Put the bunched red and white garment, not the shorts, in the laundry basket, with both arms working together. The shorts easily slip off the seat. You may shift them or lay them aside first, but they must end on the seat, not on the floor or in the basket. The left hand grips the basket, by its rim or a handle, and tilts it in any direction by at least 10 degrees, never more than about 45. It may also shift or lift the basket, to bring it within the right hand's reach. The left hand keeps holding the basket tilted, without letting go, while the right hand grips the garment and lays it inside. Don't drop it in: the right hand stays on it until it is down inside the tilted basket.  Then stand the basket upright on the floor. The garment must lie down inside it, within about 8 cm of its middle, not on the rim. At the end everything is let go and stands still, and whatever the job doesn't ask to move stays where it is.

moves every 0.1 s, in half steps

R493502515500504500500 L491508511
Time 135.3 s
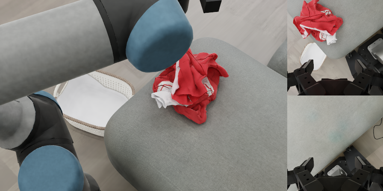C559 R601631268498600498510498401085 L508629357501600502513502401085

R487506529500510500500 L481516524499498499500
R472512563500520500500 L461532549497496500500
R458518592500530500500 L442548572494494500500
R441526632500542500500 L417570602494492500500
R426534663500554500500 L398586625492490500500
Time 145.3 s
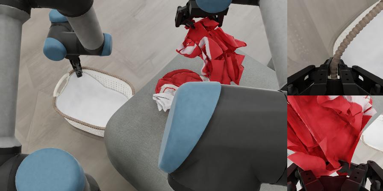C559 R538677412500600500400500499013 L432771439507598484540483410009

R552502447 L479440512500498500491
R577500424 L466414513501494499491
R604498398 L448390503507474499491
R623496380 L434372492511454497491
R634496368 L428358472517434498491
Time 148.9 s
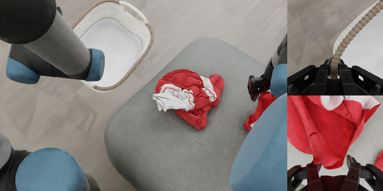C559 R585696366500600500400500499052 L433702409502595530599493515009

R499494501500500500533
R497480500500496500525
R494466500500492500513
R492432500500486500500
R489404500500480500500
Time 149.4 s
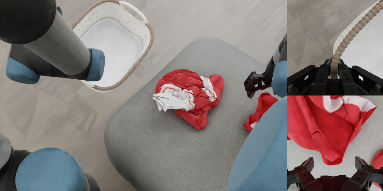C559 R585693366500600500400500497085 L433702409502595530599493515009

R466388499500464500500
R445382497500448500500
R412406495500426500500
R387432492500408500500
R364460491500394500500
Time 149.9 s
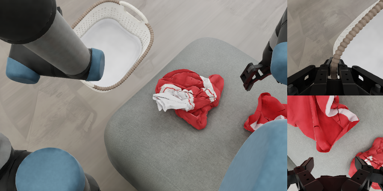C559 R575677365500600500406500467085 L433702409502595530599493515009

R349480487500384500500
R339494485500380500500
R333500485500378500500
R331504485500376500500
R331506485500376500500
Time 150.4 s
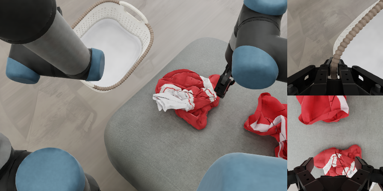C559 R554675364500600500438501422085 L433702409502595530599493515009

R333508485499376501496
R336508485499378501500
R343514487499390501495
R350518486500404500490
R357530487500422500500
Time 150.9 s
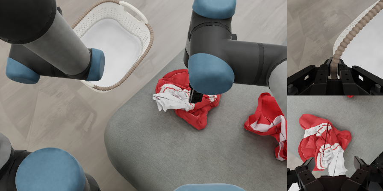C559 R528676362500600501499501400081 L433702409502595530599493515009

R363540487500436500500
R383542488499452501500
R404542489497462500504
R434534492497476500505
R458526493497486500505
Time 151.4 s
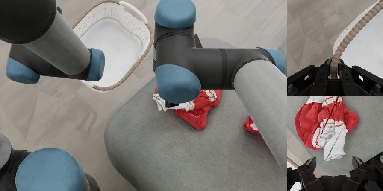C559 R512680360500600501524501403077 L433702409502595530599493515009

R477518497499492501505
R489512497
R493510498
R496510498
R497510497
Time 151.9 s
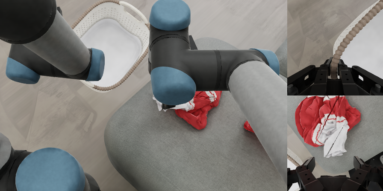C559 R509681360500600501526501403080 L433702409502595530599493515009

R499508499
R499506499
R500502500
hold
hold
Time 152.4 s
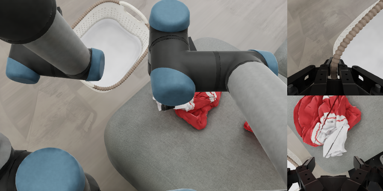C559 R509682360499600500526500404080 L433702409502595530599493515009

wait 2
R506510500
R511520500501498499500
R514540500
R516554499
R513566499
R510570499
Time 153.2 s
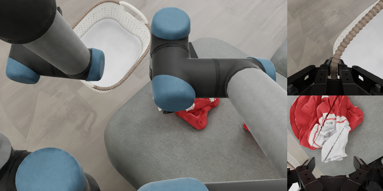C559 R510687360500600501527501404080 L433702409502595530599493515009

R507574499
R506574500
R504570502
R504564502
R503546500499500499460
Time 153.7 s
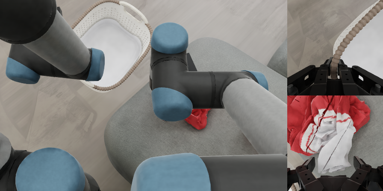C559 R511698360500600501527501404080 L433702409502595530599493515009

R504532499499500499460
R504518499499500499460
R504510499
R503506500500500500460
R503504500500500500460
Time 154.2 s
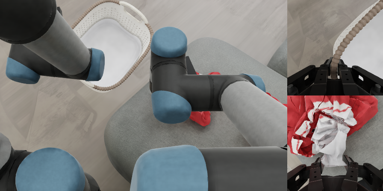C559 R511701360500600500527500404040 L433702409502595530599493515009

R501502499500500500460
R501502499500500500461
R501502499500500500468
R501500499500500500470
R500500500500500500473
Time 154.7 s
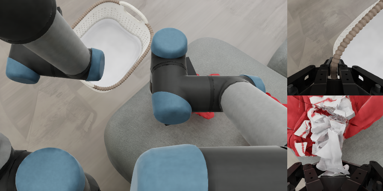C559 R511702360500600500528500404017 L433702409502595530599493515009

R500498500500500500482
R499498501500500500485
R499498501500500500487
R500498503500500500488
R500498503500500500489
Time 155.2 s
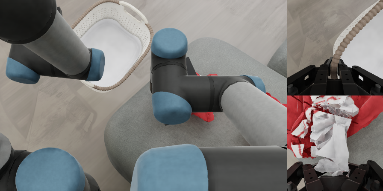C559 R511702359500600500528500404010 L433702409502595530599493515009

R500498503500500500490
R500498503500500500491
R500500500500500500492
hold
hold
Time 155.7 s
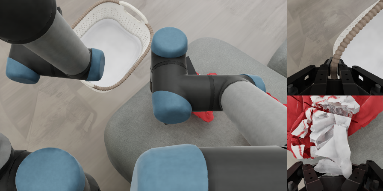C559 R511702360500600500528500404007 L433702409502595530599493515009

hold
hold
R500484500
R500466500
R500438500
R500410503501504501494
